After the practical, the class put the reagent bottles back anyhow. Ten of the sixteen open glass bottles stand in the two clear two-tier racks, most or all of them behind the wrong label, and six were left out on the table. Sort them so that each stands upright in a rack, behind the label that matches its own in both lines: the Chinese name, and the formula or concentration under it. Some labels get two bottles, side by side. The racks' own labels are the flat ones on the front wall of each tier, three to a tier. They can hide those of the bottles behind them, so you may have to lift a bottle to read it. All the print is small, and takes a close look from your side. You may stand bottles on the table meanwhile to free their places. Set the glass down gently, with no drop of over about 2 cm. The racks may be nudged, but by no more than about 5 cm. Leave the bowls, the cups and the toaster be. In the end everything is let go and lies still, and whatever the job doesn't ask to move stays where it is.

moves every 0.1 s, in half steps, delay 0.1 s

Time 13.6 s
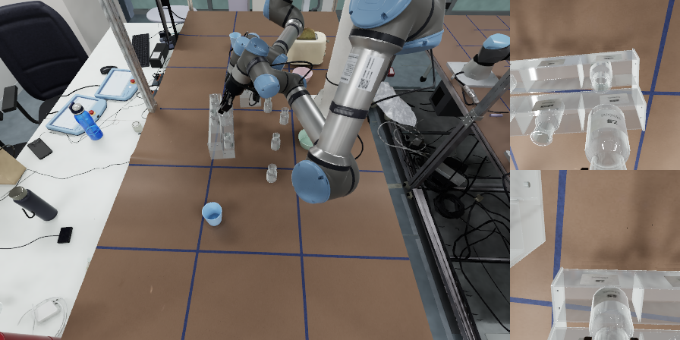C555 R461719511466594498508500400039 L462689461450587502496500400039

R526360553500504500490
R525394587
R516426648500510500490 L500512544500496500490
R506448698500512500490 L501522586
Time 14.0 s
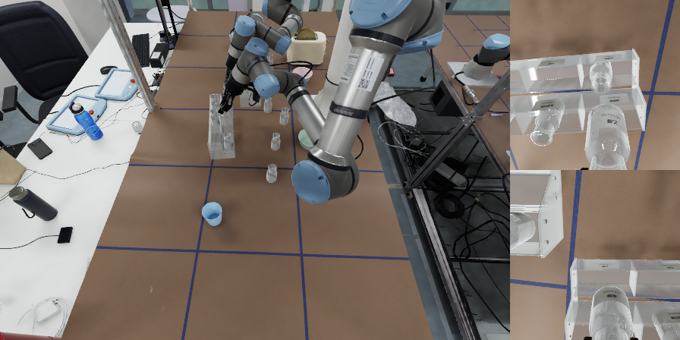C555 R464701516466594498507500400039 L462689461450587502496500400039

R499454728500514500490 L502540644500492500490
R498454746500514500490 L503550688500490500490
R497454742500514500490 L505560722500488500490
R499452734500514500490 L507564742500486500490
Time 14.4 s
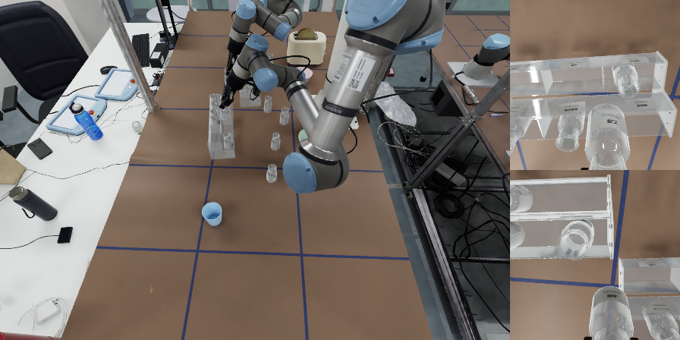C555 R464696540466594499502500400039 L462693475450587501499500400039

R500458700500512500490 L507566744500486500490
R501462668500510500490 L507566740500486500490
R502474608500506500490 L500566714500488500490
R502486556 L495568688500488500490
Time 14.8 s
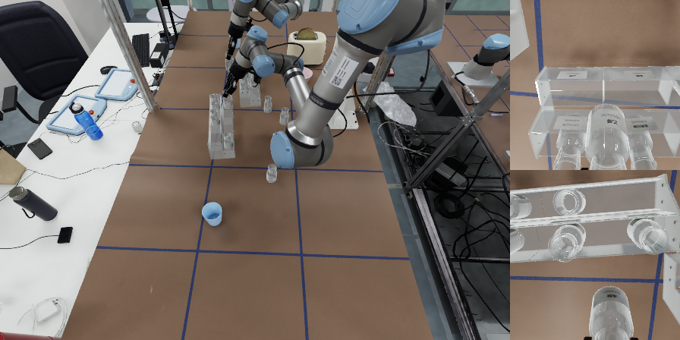C555 R464691565466594501497500400039 L462701504450587498505500400039

R501492526 L481570629500492500490
R500496508 L471572577
R498498504 L469568531500500500490
R498498504 L472564503
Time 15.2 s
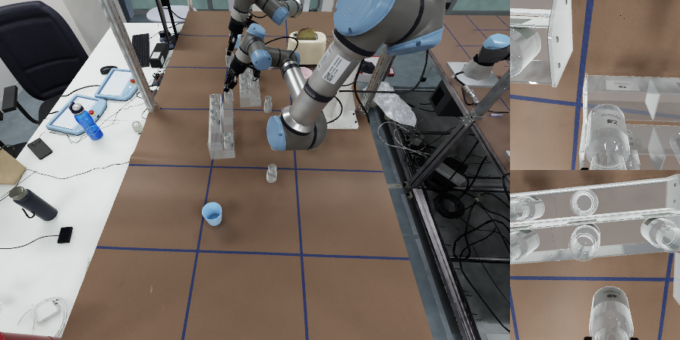C555 R464690570466594501496500400039 L461710521450587496508500400039

R498498504 L482556495
R498498504 L492548492
R498498504 L496548492
L500550494
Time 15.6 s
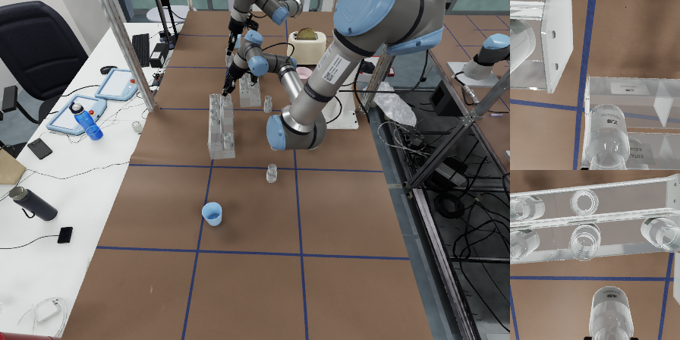C555 R464690570466594501496500400039 L458716522450587496508500400039

L502562496
L502572498
L502576498
L502576498
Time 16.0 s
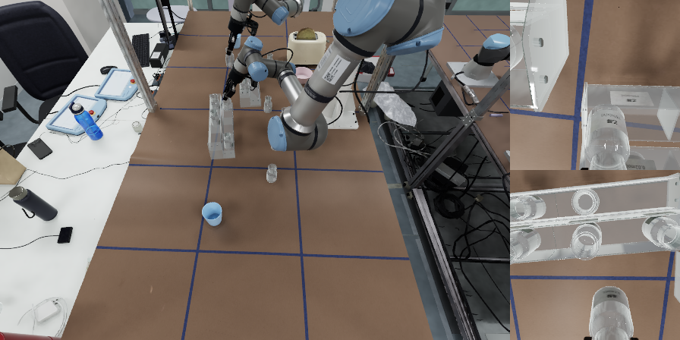C555 R464689570466594501496500400039 L458723521450587496508500400039

L500558498
L500538498
L500522498500500500514
L500512498500500500507
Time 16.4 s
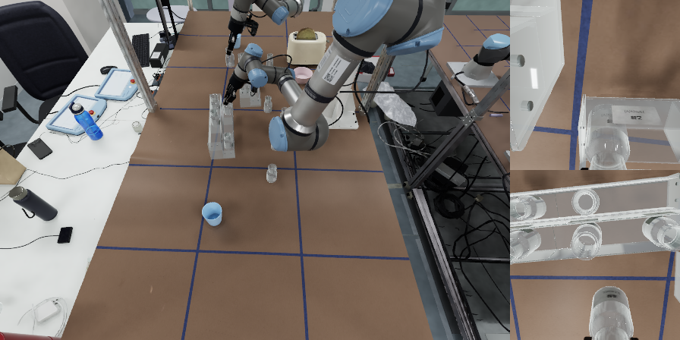C555 R464689570466594501496500400039 L458730521450587496508500400039

L500508498500500500507
L502506498500500500507
L502504498500500500506
hold
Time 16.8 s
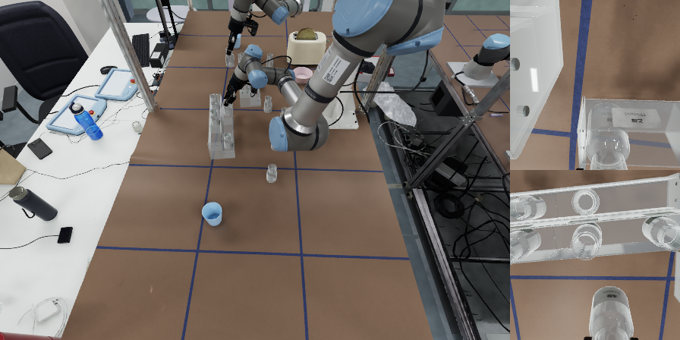C555 R464689570466594501496500400039 L458731521450587496507500400047

hold
hold
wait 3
L500456500
L500412498
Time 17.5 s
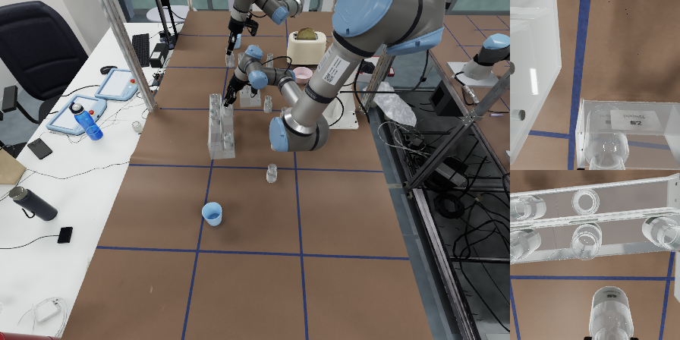C555 R464689570466594501496500400039 L458731521450587496508500400046

L497370480
L495340462
L493360412500502500500
L493388364500504500500
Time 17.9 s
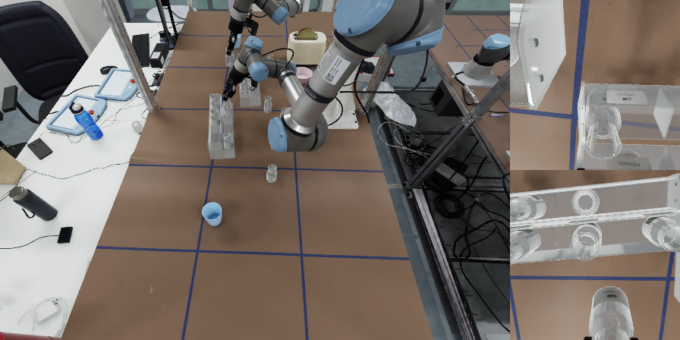C555 R464689570466594501496500400039 L458718519450587496507500400046

R502508454 L491428310500508500500
R505518410500496500490 L491460270500510500500
R506528350 L490474250500510500500
R508538306500492500490 L490478244500510500500
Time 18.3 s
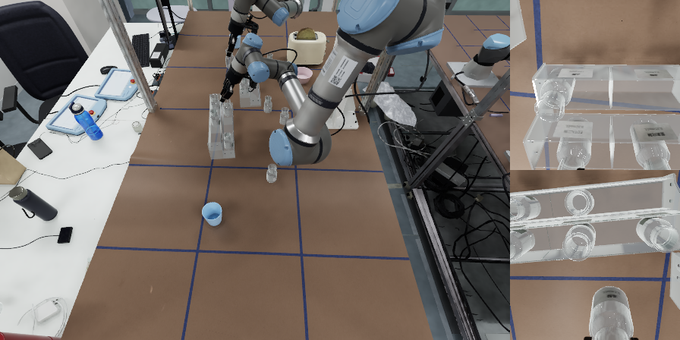C555 R464690566466594501497500400039 L457708499450587498505500400046

R511544271500492500490 L492478246500510500500
R512548251500490500490 L492476250500510500500
R512548243500490500490 L493476258500510500505
R512548243500490500490 L493474266500510500505
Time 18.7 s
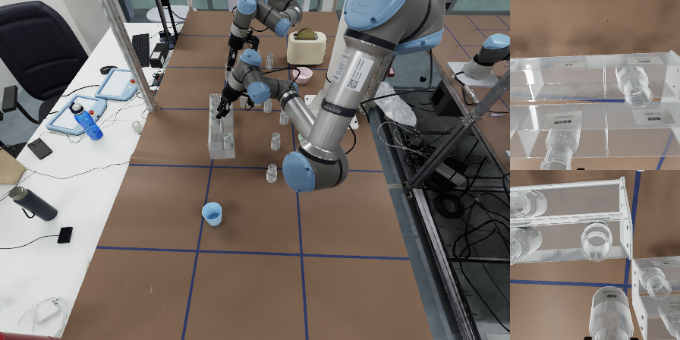C555 R465696540466594500500500400039 L456706469450587500501500400046

R512546247500490500490 L494478298500508500506
R512546251500490500490 L493480328500506500506
R509550265500490500490 L496486390
R503554280500492500490 L498490442
